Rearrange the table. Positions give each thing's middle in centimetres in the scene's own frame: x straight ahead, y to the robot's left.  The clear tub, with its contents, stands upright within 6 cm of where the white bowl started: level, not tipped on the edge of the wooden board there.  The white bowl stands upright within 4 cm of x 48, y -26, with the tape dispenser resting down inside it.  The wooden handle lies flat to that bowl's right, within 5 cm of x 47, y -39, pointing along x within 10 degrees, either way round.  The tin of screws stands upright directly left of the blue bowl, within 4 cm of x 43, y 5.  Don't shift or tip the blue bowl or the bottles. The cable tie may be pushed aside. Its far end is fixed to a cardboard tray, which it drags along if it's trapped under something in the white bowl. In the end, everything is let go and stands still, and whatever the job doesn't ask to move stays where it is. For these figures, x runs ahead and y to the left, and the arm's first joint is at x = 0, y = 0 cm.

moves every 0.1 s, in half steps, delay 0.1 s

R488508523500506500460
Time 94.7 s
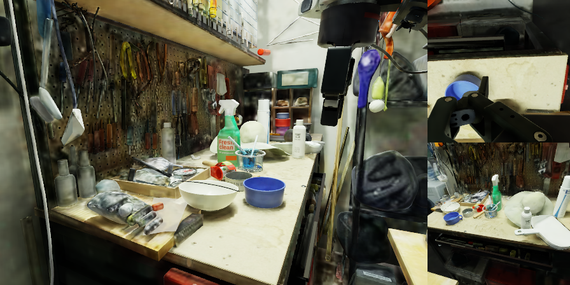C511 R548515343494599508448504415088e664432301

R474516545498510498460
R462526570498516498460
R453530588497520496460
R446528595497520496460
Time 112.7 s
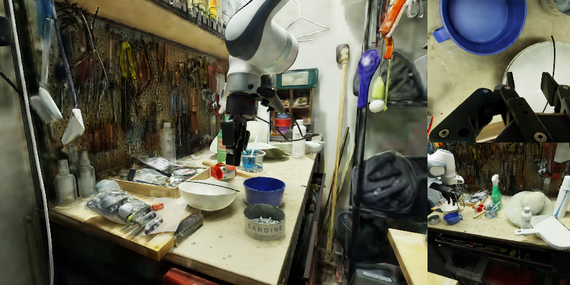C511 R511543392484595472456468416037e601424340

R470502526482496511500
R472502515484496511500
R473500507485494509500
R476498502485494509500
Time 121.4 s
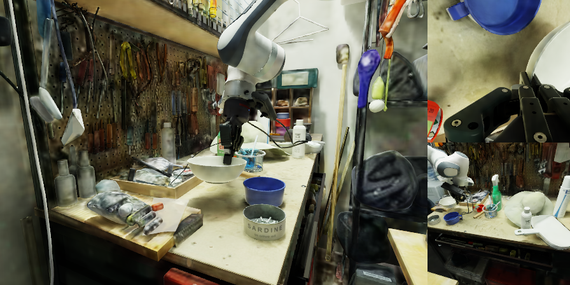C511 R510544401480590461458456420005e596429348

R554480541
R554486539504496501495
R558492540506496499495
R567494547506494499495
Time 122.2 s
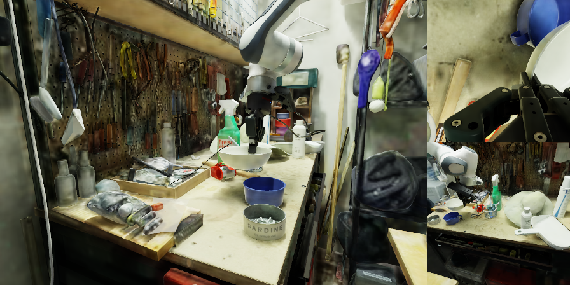C511 R529541417482592465456460419005e601427350

R554496537504494501495
R554496541504494501495
R555494545504494501495
R562494552504494501495
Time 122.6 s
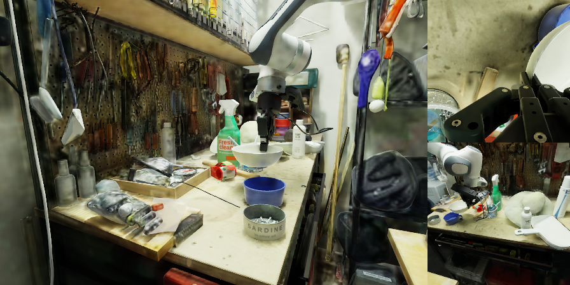C511 R539542424483593466456462418005e603427351

R549494544504494501495
R549494548504494501495
R552494551504494501495
R558494561504494499495
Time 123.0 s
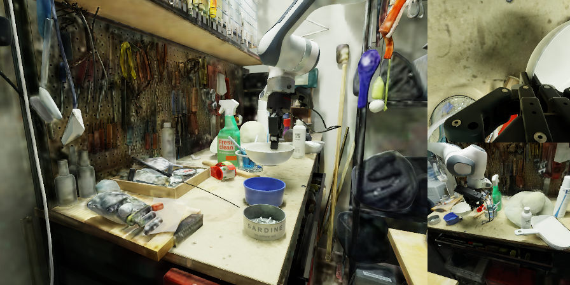C511 R548542430484593468456464418005e605427352

R544496551504494501495
R545508555504494499495
R545522559504494499495
R546530563504494499495
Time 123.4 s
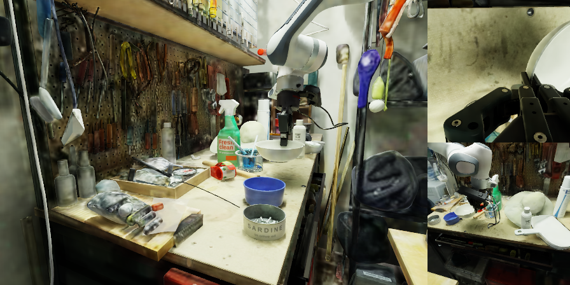C511 R558541437485594470455466417005e607428354

R530552555502494500495
R515566546502494500495
R499572539502494502495
R488560535504494501495
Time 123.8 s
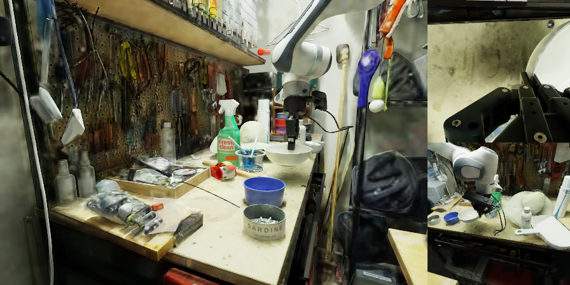C511 R565546441486594470455467417005e606429357

R483552531505494503495
R479542530505496505495
R478534526505496505495
R478532524505496507495
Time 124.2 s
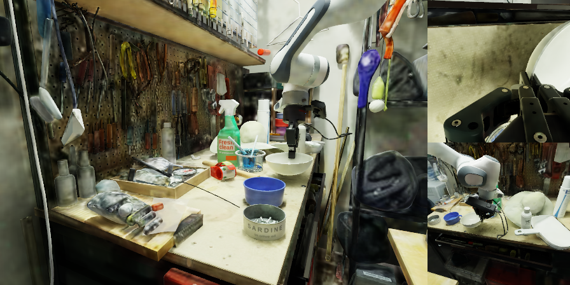C511 R566553442488594469455467417005e604432361

R476530523503496508495
R476530523503498508495
R475528521503498508495
R476528523504498509495
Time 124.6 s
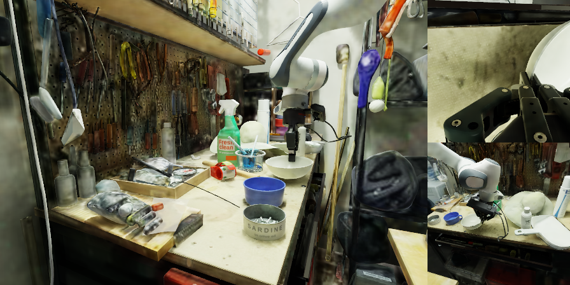C511 R566556442489594469455468417005e603433362

R476528523504498509495
R475526521504498509495
R475522521504498509495
R475516521504498509495
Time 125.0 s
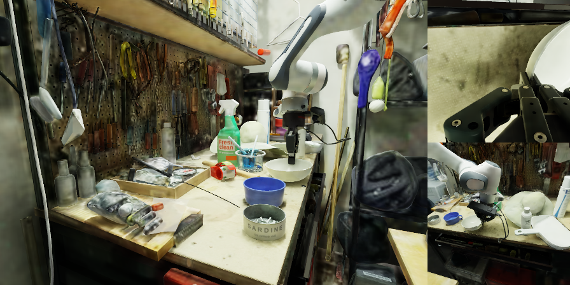C511 R566558443489594469455468417005e602434363

R475516521504498509531
R477514520503498508531
R477516520503498508529
R477516520503498508520
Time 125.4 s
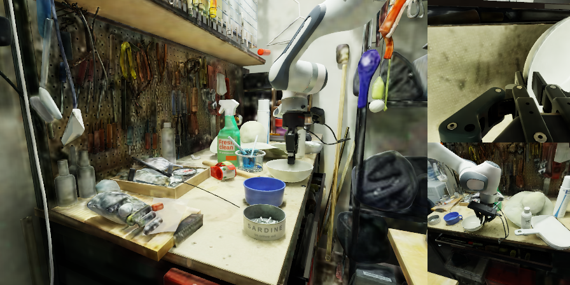C511 R566558443489595469456468416020e602434363

R479516518503498508512
R479518518503498508500
R479518518503498508500
R479518518503498508500
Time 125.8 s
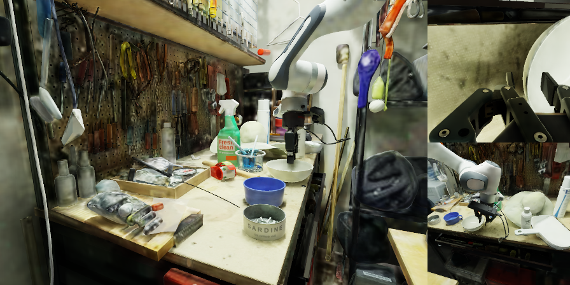C511 R566558443489595469456468416036e602434363

R479518518503498508500
R479518518503498508500
R483516517503500506500
R488514512
R494508509
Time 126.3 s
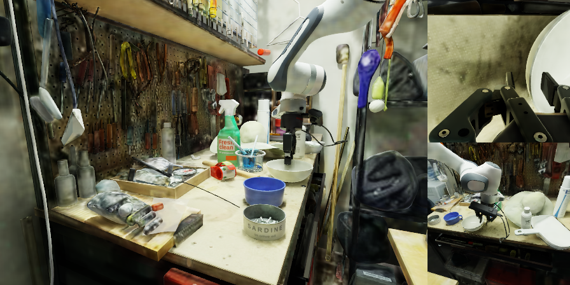C511 R563559444486595470457468416037e602435364

R497502505
R497500505
R498498502
hold
R501476508
R502454512
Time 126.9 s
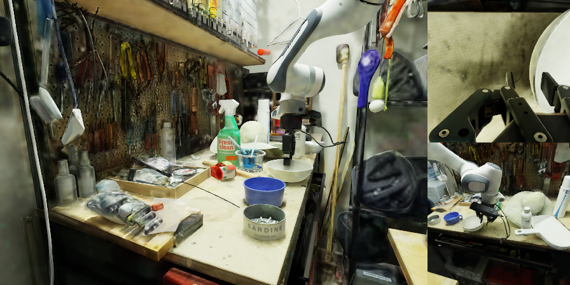C511 R563560445486595471457468416037e601435365

R501422514502494502489
R498398509504488501489
R487394496510476498491
R481402487517464495500
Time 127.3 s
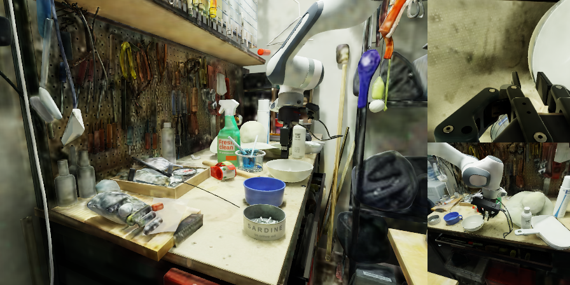C511 R561552449485595473460469414026e602434363

R467426476521458492500
R458448469521454492500
R460470469523454492500
R469486475525454493500
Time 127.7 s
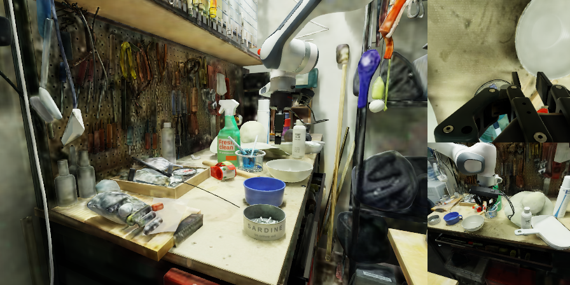C511 R554541449490597480477478405026e603430358

R475496476527454493500
R479498475528454495500
R477498474528454495500
R477496474526456495500
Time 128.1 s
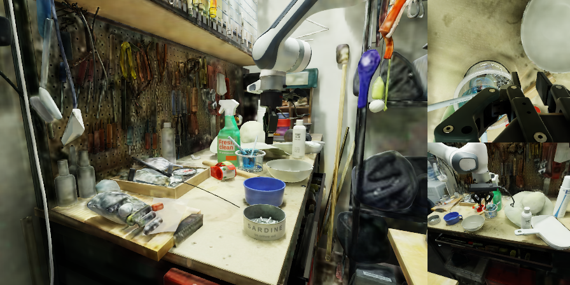C511 R547541448494599491499491400026e602429355

R487494476520466496500
R492494477517472495500
R496494480517474495500
R497494482515476495500
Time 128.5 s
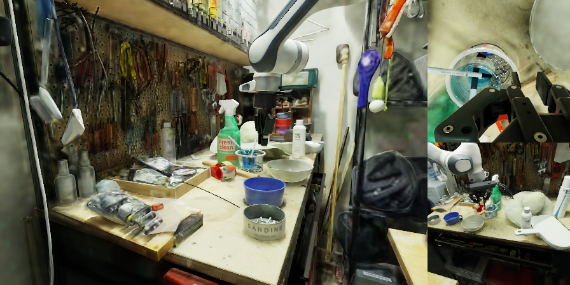C511 R541541446496600499515500401026e602428352

R496496480514478497500
R500494480512482498500
R501494482511484496500
R501494482513482496500
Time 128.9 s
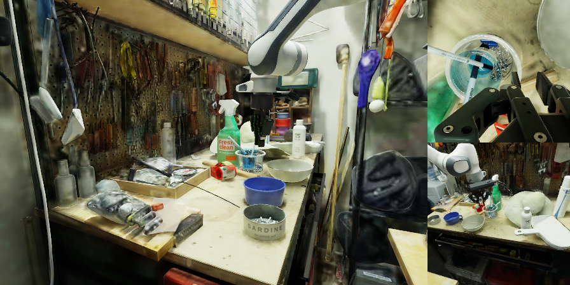C511 R539542446496600504524505403026e602428351

R499494482511482496500
R503492481509486496500
R509492482508492497500
R513490483506494497500
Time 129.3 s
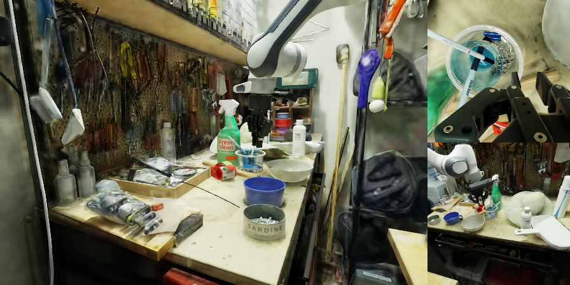C511 R537542445496600507530508405026e601428351

R516490485506496497500
R514490485506496497500
R514492485504496497500
R514492485504496497500
R514492485504496497500
R514492485
R514492485
R514492485
R512492486
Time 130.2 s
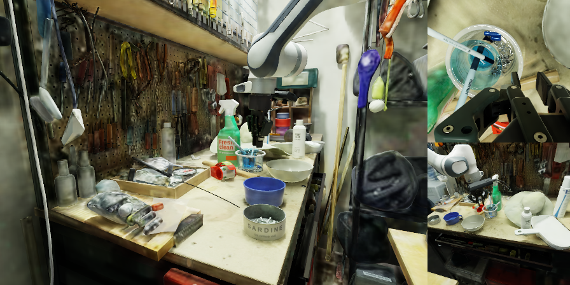C511 R537542445496600508531508405026e602427350

R510494488
R507496493
R504498499
hold
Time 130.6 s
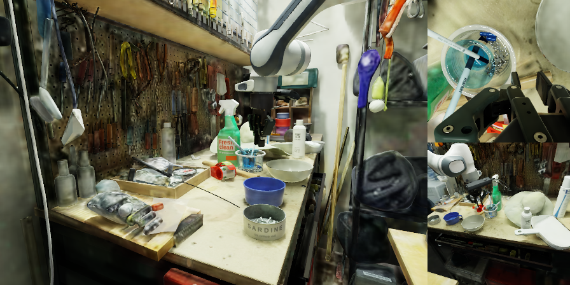C511 R538541443497600509533509406026e603426348

R501502506
R501502506
R501502506
R501502504
R499502504
R499502504
R499502504
R499502504
R499502504
R500512512500494500500
R501522518500484500500
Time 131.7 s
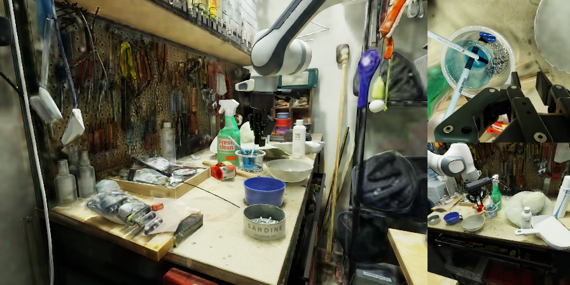C511 R538541443497600509533509406026e603426348

R503538528500472500500
R504550534500464500500
R500564533498472500500
R497570529496482503500
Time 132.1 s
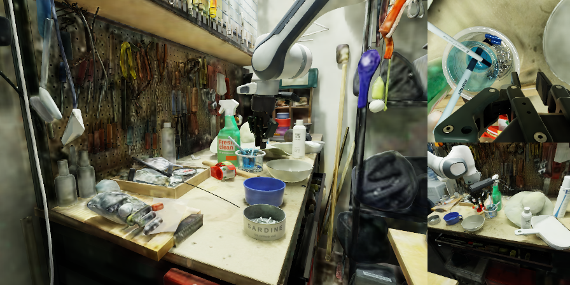C511 R540544446497599510545510411026e602427350

R489564520496490503500
R484556515497496505500
R482546511495498505500
R483542509495500505500
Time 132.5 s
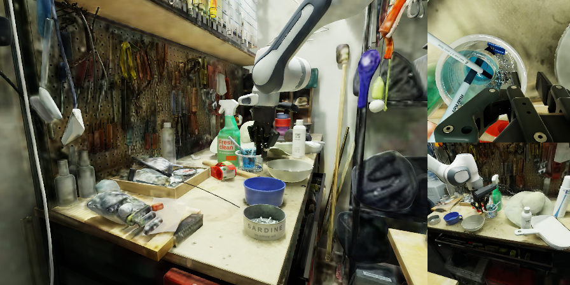C511 R541552448498599511550510414026e600430354

R485532509495500505475
R485522509495500505475
R485516509495500505477
R487514506495500505486
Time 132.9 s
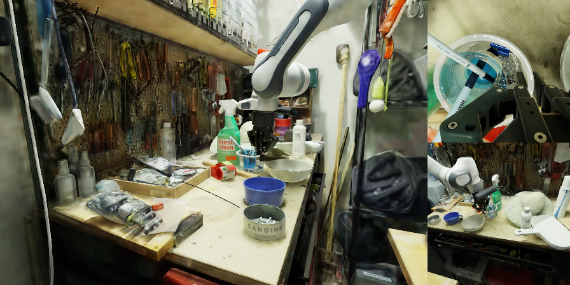C511 R540555448497599511551511415011e598431355

R487512506495500505493
R487512506495500505493
R487512506495500505493
R487512506495500505493
R487512506495500505493
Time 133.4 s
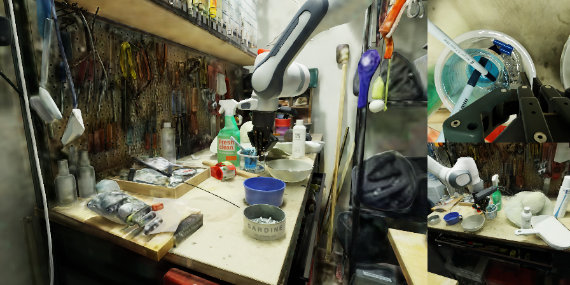C511 R540555448497599511551511415007e598431355

R487512506495500505493
R489512506
R497502496
R506490487
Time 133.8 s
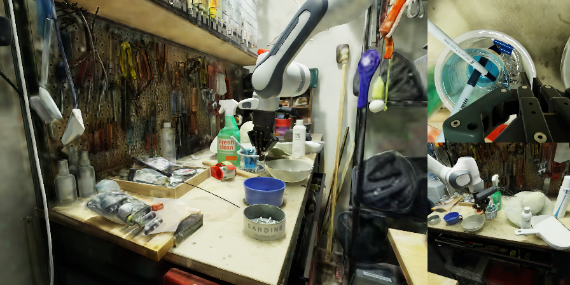C511 R540555448496599510551511414007e599431355

R507460482
R508432478
R510410476
R510394476
R509414480
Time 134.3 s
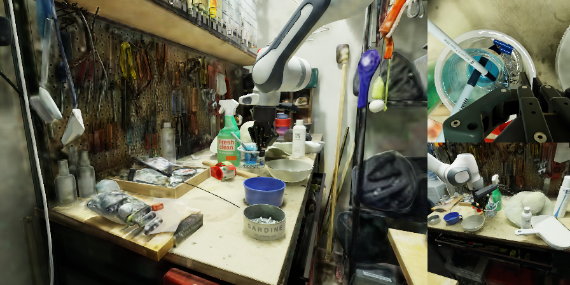C511 R540550448495599509551511414007e601429353

R509442482
R508468486
R508484486
R508488488
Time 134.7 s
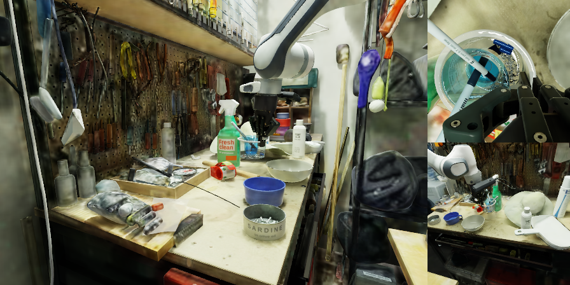C511 R541542447494599509551511414007e604427350

R508486488
R506486491
R506486491
R506486491
R506486491
R506486491
R506484491
R505484493
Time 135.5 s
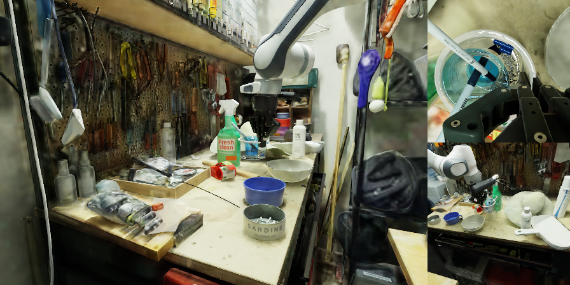C511 R541542446495599509551510414007e604427350

R504488497
R504492497
R504496497
R504496497
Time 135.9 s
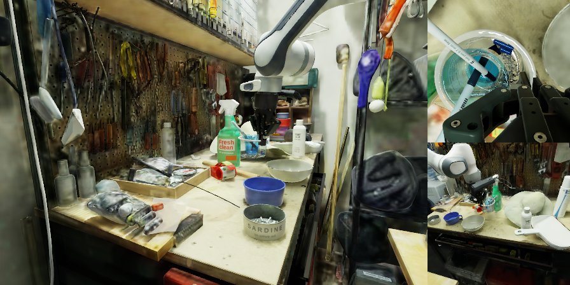C511 R541541446495600508551510414007e604426349

R504496499
R504496499
R504496499
R504496499
R504498499
R504498499
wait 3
R488490478
R474482456
R460478434
R451476421
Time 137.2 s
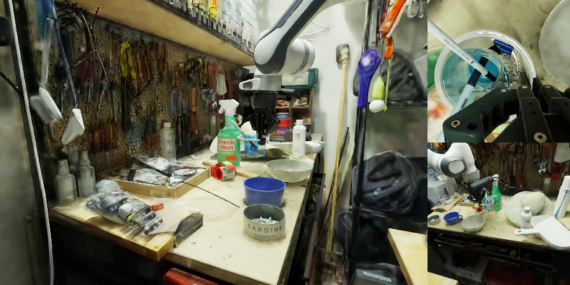C511 R539540443495600508551510415007e605425347

R450478414
R464484435
R466492437
R464496435
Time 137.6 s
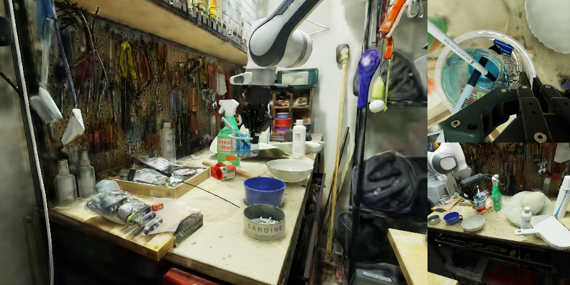C511 R531536431494600508552510415007e606423342

R458500426
R463500440
R460502438
R458502438
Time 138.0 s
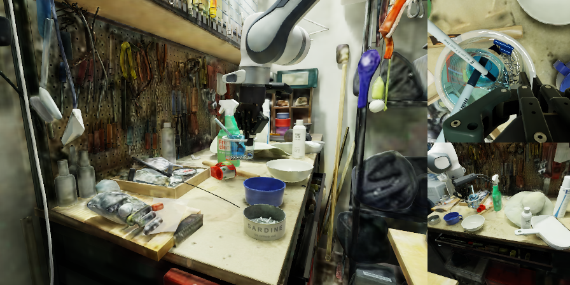C511 R525536421495600507552509415007e607423339

R453502431
R461502444
R459502440
R456502439
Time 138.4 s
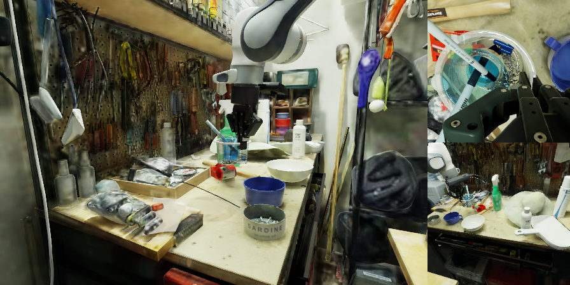C511 R519537411495600507552508415007e607422336

R449504432
R457502445
R457512445
R457522445
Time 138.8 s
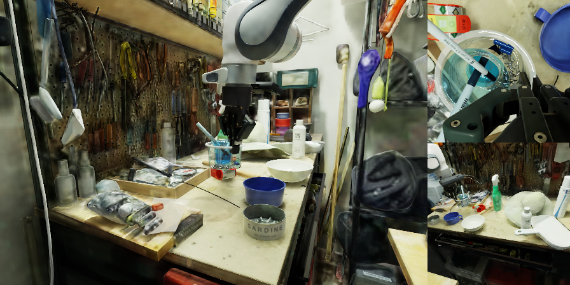C511 R513537400496600507552508415007e606422335

R453528442
R454552449
R459574463
R465584478
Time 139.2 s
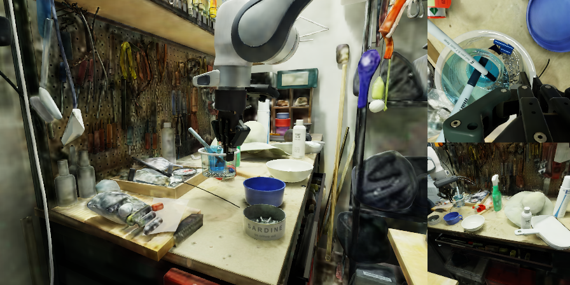C511 R509541391496600507552508415007e604422334

R470586479
R469580477
R470558481
R471538473
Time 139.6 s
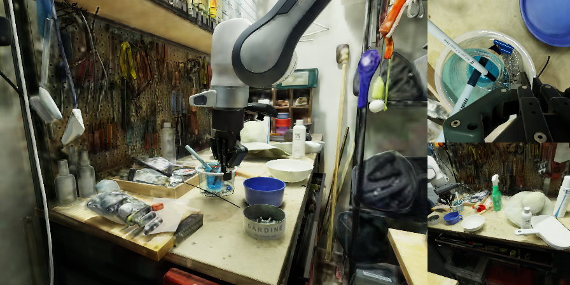C511 R507551386497600507552508415007e600424336

R470522469
R472514469
R474510470
R479510473
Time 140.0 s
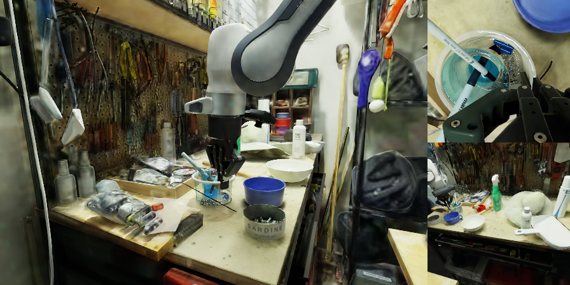C511 R505554382497600507552508415007e598425336

R482510477
R484510479
R484510481
R487516486
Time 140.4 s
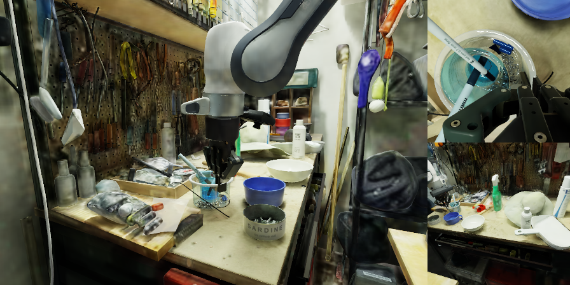C511 R503554378497600508552508415007e597425335

R488522490
R488522492
R488522492
R488522492
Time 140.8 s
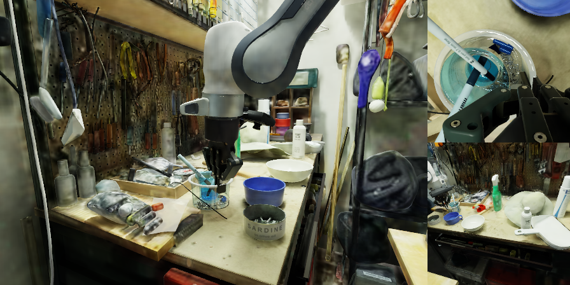C511 R503555378496600508552509415007e597425335

R489520494501502504514
R489520494501502504514
R491520494500502502514
R493518497500502500506
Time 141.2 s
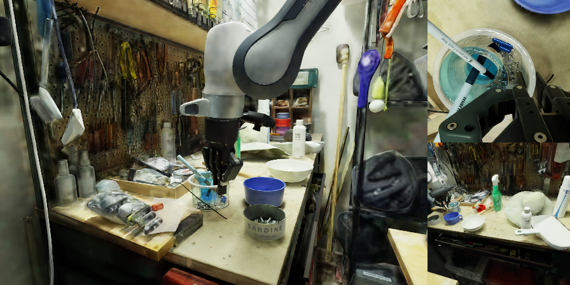C511 R503555377496600508551510415018e597425335

R492516501
R491514504
R491514504
R491514504
R491514504
R491514504
R491512504
